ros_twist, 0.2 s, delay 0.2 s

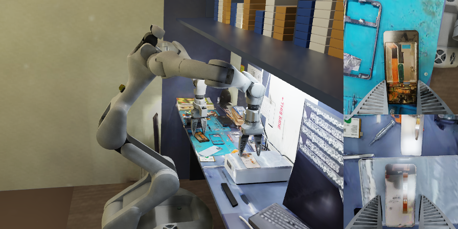R 447 -270 124, 1 0 -100, 100 -2 1, 80. L 300 257 19, 0 0 -100, -99 -15 0, 60. Base. Camera -119 -1677 867, 12 93 -34, 99 -12 0

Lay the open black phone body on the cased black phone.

right_twist: {linear: {x: 0.000, y: 0.000, z: 0.000}, angular: {x: 0.00, y: 0.00, z: 0.00}}
right_gripper: {position: 0.081}
left_twist: {linear: {x: 0.004, y: 0.030, z: 0.095}, angular: {x: 0.01, y: 0.04, z: -0.02}}
left_gripper: {position: 0.045}
cmd_vel: {linear: {x: 0.000, y: 0.000}, angular: {z: 0.00}}
